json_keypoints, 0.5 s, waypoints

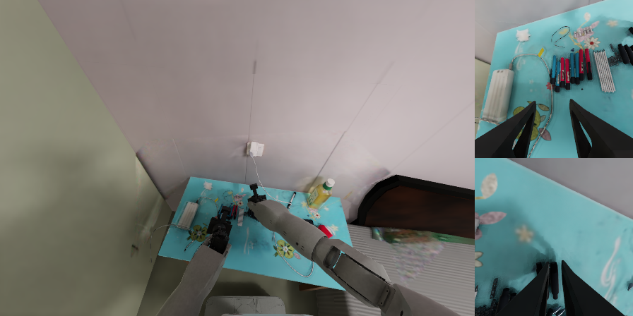R 607 -71 21, 45 -17 -88, 13 -96 25, 17. L 464 144 100, 66 10 -74, -17 -94 -28, 48. Base. Camera 157 61 944, 65 0 -76, 0 -100 1
{"right": {"points": [552.6, -51.5, 126.4, 604.6, -53.6, 16.7, 609.4, -89.1, 25.8]}, "left": {"points": [384.1, 132.7, 188.4, 458.1, 112.2, 90.1, 469.8, 176.5, 109.0]}, "base": [0.0, 0.0, 0.000]}

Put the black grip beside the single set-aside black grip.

{"right": {"points": [507.0, -21.6, 183.5, 556.4, -7.4, 69.7, 565.6, -73.9, 86.4]}, "left": {"points": [383.9, 133.3, 188.4, 457.8, 111.5, 89.9, 469.7, 177.5, 109.0]}}
